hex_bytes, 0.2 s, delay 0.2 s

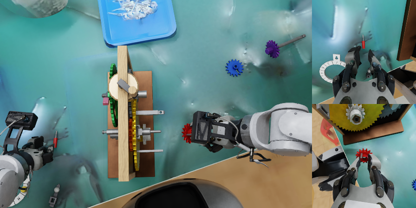R 100 834 74, -74 67 3, 13 10 99, 21. L -299 887 40, 16 92 36, 99 -14 -9, 19. Camera 946, 0 98 18, 100 0 0

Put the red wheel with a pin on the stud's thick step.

8997ED7F68559CC7E7FFF800800800800800800D69
